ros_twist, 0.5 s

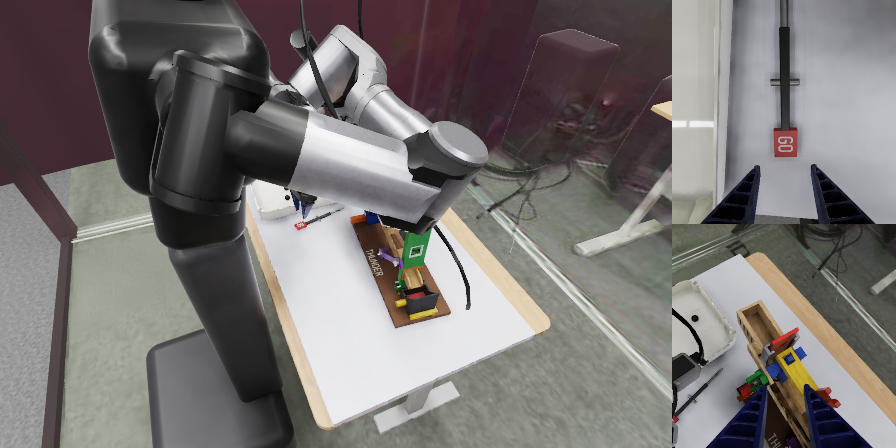R 348 61 331, 54 42 -73, 75 -63 19, 29. L 188 150 58, -2 -1 -100, 16 -99 1, 39. Camera -19 -605 821, 26 64 -72, 92 -38 0

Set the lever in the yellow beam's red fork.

right_twist: {linear: {x: 0.000, y: 0.000, z: 0.000}, angular: {x: 0.00, y: 0.00, z: 0.00}}
right_gripper: {position: 0.029}
left_twist: {linear: {x: -0.003, y: -0.001, z: -0.018}, angular: {x: 0.02, y: -0.02, z: -0.02}}
left_gripper: {position: 0.040}
